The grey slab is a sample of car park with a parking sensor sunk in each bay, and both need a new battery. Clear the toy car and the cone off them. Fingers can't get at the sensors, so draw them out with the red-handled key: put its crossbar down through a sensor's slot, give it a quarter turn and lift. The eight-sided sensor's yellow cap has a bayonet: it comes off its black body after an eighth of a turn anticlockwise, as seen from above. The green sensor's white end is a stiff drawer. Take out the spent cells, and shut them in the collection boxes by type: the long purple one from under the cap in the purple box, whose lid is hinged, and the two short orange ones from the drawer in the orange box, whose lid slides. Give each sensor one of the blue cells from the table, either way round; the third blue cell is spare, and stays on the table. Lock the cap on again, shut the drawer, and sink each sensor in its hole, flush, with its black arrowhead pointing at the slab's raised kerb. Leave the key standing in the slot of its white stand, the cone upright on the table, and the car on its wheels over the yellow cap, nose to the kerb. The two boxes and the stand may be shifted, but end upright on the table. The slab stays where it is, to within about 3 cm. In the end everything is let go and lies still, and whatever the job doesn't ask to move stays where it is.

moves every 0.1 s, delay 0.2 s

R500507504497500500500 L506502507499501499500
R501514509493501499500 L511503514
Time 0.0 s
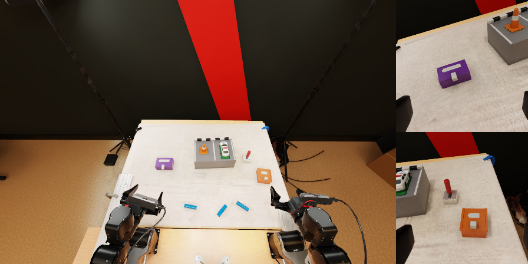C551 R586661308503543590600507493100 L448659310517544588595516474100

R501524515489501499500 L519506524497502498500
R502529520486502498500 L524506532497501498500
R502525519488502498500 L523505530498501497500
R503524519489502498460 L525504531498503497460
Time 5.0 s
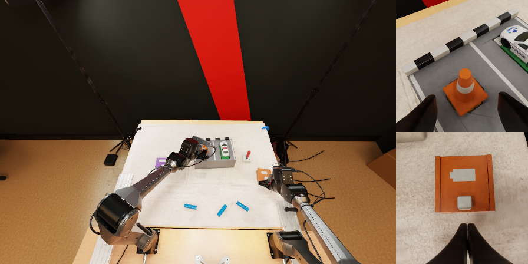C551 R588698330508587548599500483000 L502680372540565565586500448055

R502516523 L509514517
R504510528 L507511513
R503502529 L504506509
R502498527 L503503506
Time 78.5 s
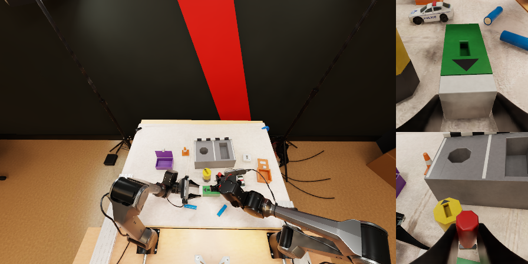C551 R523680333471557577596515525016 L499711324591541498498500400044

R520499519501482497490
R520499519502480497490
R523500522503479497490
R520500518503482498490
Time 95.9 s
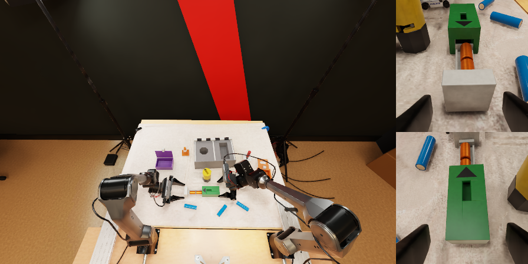C551 R522701324432573499500502600069 L477710324591541498499499400063

R468480500502502474464 L486490486497488516500
R465489500501502473477 L487492485495486518500
R464494499501502473495 L487493487495486519500
R464498499502502473500 L487493488495485519476
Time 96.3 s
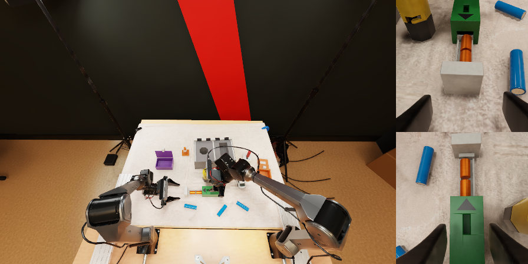C551 R511692324454589499500501600036 L471706322583555507509500400063

R466501499502502474500 L488493488494485518476
R474507500502501476500 L489493485492486518487
R481511500502501477500 L489494483491486517500
R491516501502501483500 L489494483491486517500
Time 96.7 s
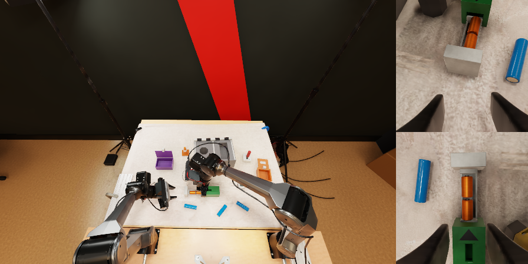C551 R497693323481598498500502600034 L466703320568571519525502403041

R498519502502501489500 L488494483490486517500
R501516503502500495500 L488494483489486517500
R501512504 L488491485489485517500
R500508504 L488489487490485517500
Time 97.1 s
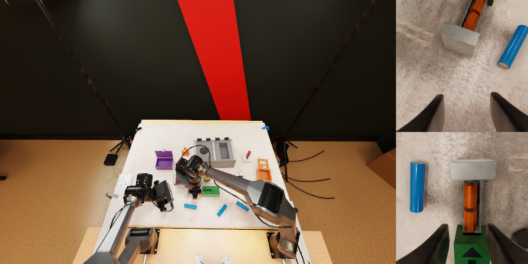C551 R494700323500600497501503600034 L462701315549585520539499408040

R500507504 L487488488490485517500
R500504504 L487488488490486516500
R500502504 L487488488489486516500
R501500504 L491491491493491511500
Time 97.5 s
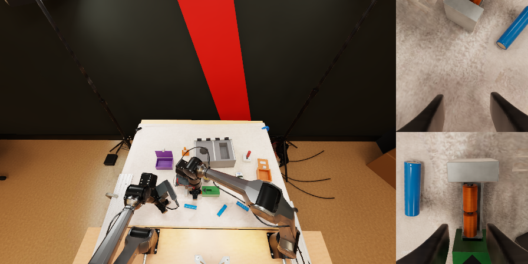C551 R494702323500600497501503600034 L458698311528595516554498416040

R501499504 L492493492493492510500
R501499504 L493494492493493508500
R500499503 L493493493493492508500
R500499503 L494495495494494507500
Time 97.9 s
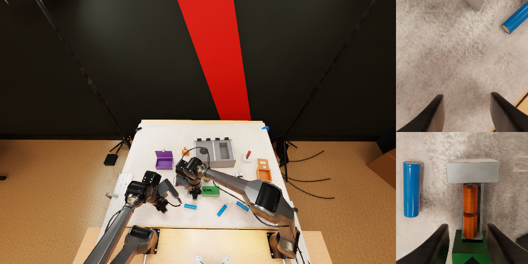C551 R494703323500600497501503600034 L455695308514598511563500422040

R500499502 L494495495494495507500
L494495495494495507500
L495496495495496506500
L496496496495496505500
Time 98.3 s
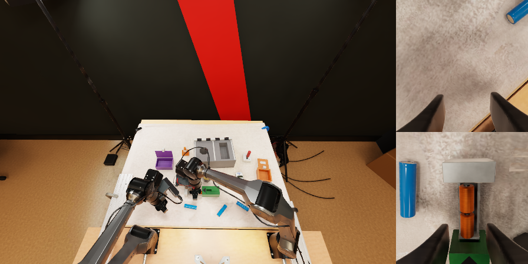C551 R494703324501600499501501600034 L453693306507600506569500427040

L497497496496497504500
L498497498497498503500
L499498499
hold
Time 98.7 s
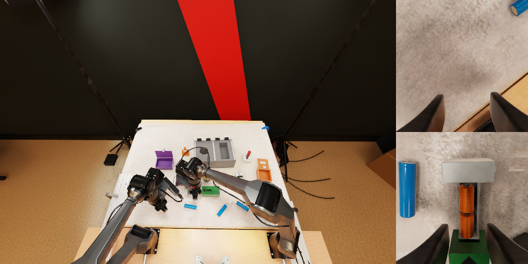C551 R494703324501600499501501600034 L451692305502600501572499431040

hold
hold
hold
hold
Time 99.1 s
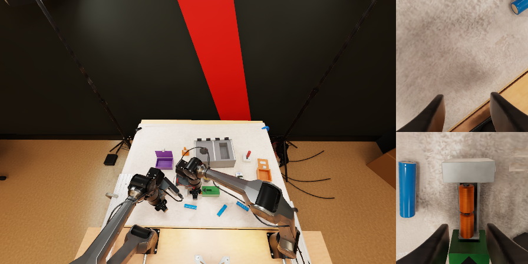C551 R494703324501600499501501600034 L451692305501600500573499431040

hold
hold
R499508500
R499514501
R499515501
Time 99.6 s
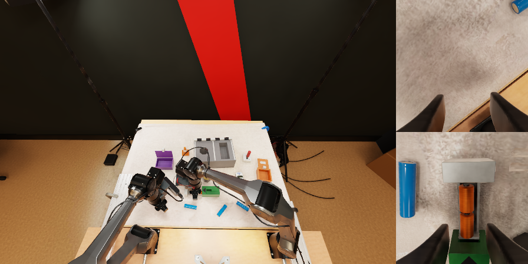C551 R494703324501600499501501600033 L451692305500600500572500431040

R499516500500501500500
R499516500
R499516500
R499514500
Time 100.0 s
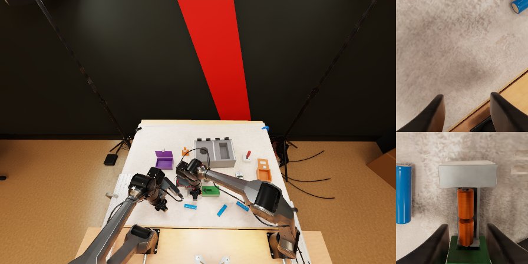C551 R493706324499600500501500600033 L451692305500600500572500431040

R500514499
R500514499
R500512499
R500511500
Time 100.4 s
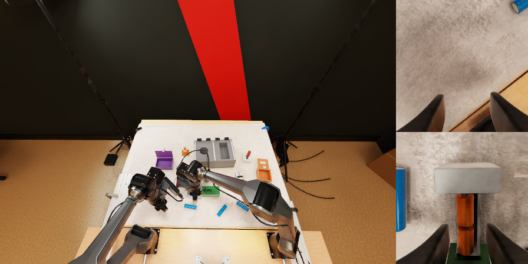C551 R493709324499600500501500600033 L451692305500600500572500431040

R500510500
R500508499
R500507499
R501506499
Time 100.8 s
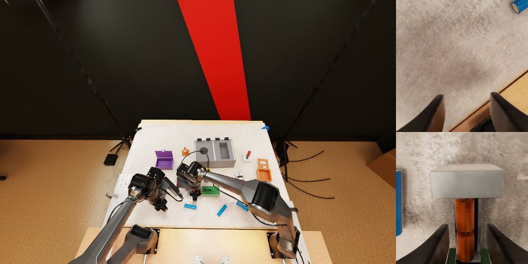C551 R493711324499600500501500600033 L451692305500600500572500431040

R501505499
R501505499
R501505499
R501504499
R500503500
hold
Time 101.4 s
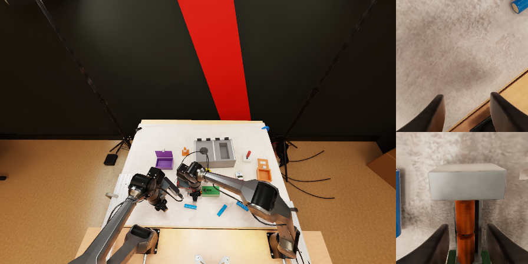C551 R493712324500600499502501600033 L451692305500600500572500431040

hold
hold
hold
hold
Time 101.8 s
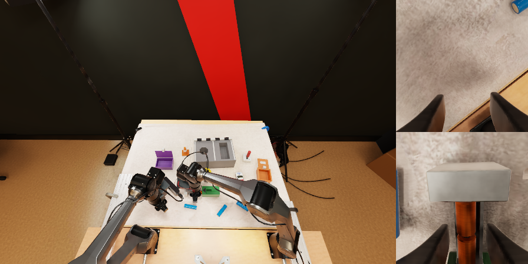C551 R493713324500600499502501600033 L451692305500600500572500431040

R499499500500500500467
R500499500500500500467
R500499500500500500481
R500499500500500500485
R499499500500500500485
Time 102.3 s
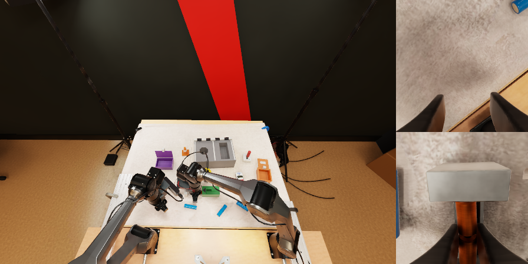C551 R493713324500600499502501600016 L451692305500600500572500431040

R500499500500500500485
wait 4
R497491500
R495483501
R496470500
R499462499
R501471497
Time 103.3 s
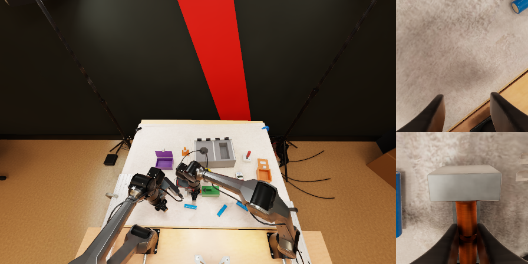C551 R492710324500600499502501600016 L451692305500600500572500431040

R514475500500503503490
R527478504500507505490
R537482507500510507490 L506500500
R542486512500512509490 L513501500
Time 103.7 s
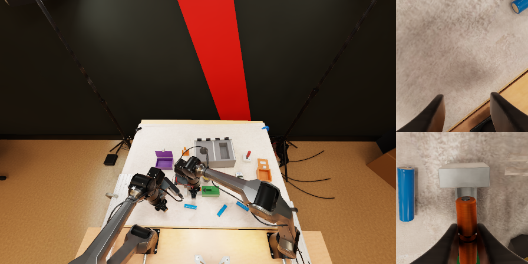C551 R492702324500600499502501600016 L451692305500600500572500431040

R542489512501513510490 L517501500
R527493508500509508490 L513501500
R526493507501509508490 L521501501
R530493508501509508490 L530502502
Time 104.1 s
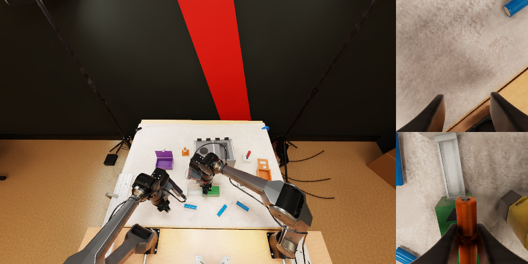C551 R507697327494600501515500599016 L454692304499600498572499431040

R539493509501511509490 L539502503
R528495508501508507490 L529501503
R527496508501508508490 L531501502
R530496508502508508490 L536502502
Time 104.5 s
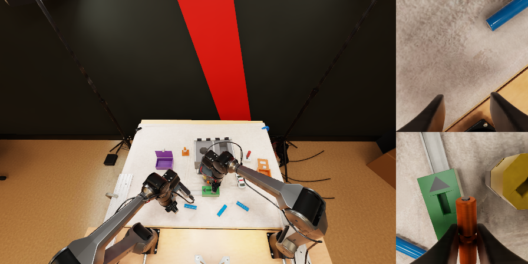C551 R518695329488599504526500597016 L463693303498600498572500430040

R537496509502510509490 L544503501
R529497507502508507490 L536502502501499497500
R529498507502507507490 L537502502501499497500
R531498508503508508490 L540502501
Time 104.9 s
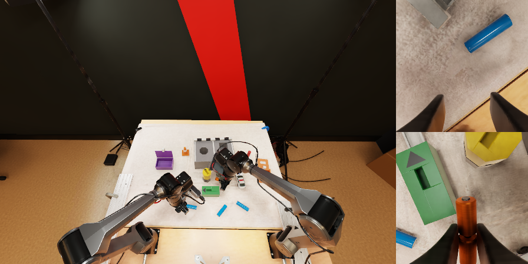C551 R528694332482598507537500593016 L473694303497600499572501430040

R538499510503509509490 L546502500
R529499508503507507490 L537501500
R529499507504507507490 L537501500500499497500
R531499508504507507490 L540502500
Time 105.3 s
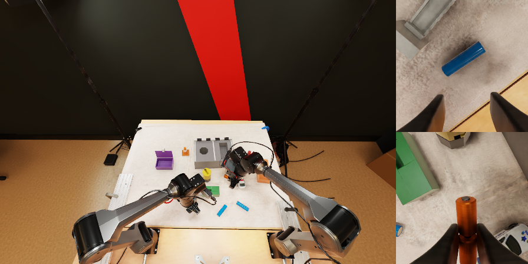C551 R540694334477597512547500588016 L485695303497600500572502430040

R537499509505509508490 L546502499
R529499507504506507490 L537501500
R529500507504506507490 L537501499
R531501508505507507490 L539501499
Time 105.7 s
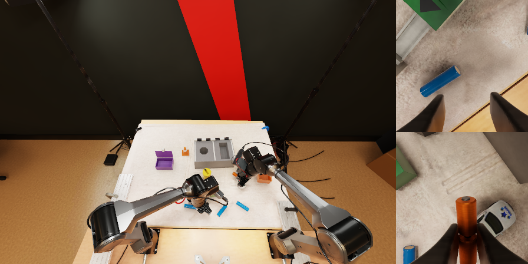C551 R549694336473595517555500584016 L496696302497600500572502430040

R537502510506509508490 L545501499
R528502507505507506490 L535501499
R529502508505507506490 L533500499
R532503508506507506490 L533501498
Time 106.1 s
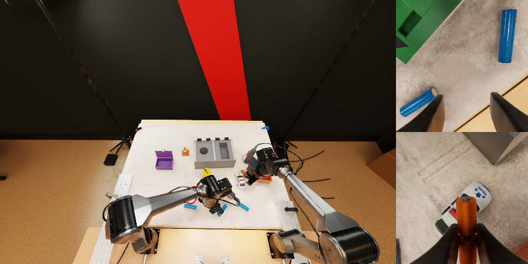C551 R562694339470592525565501576016 L510697302498600500572502430040

R539504510507509507490 L538500498
R527502507506506505490 L526500497
R524502507506505505490 L517504498
R523502506506505505490 L509508498
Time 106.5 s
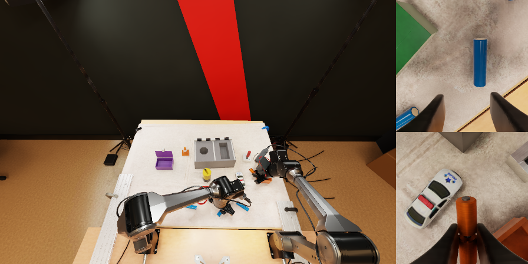C551 R573696341468589532573501569016 L521697302499600501572502430040

R524503506506505505490 L508509498
R519503505505504504490 L508507499
R515503504504503503490 L508506499
R512504503503502503490 L507505500500500497500
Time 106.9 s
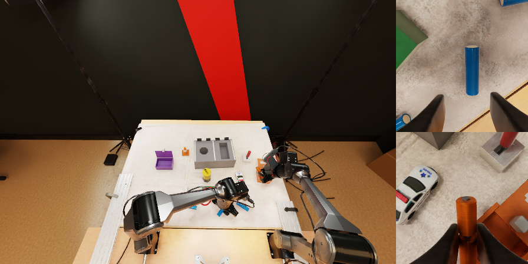C551 R581696343468586539578500563016 L523700301496600500572503431040

R510505502502501503490 L505504500500500497500
R508506501502501503490 L504504500
R507505501502501502490 L502505499
R507505501502501502490 L500507498
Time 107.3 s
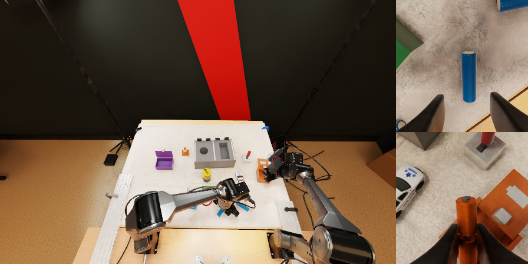C551 R585696344468584543580500560016 L525702301498600501572502431040

R506505501 L500506498
R505504500502500502490 L500505498
R503504500 L500503498
R501504500 L499502498
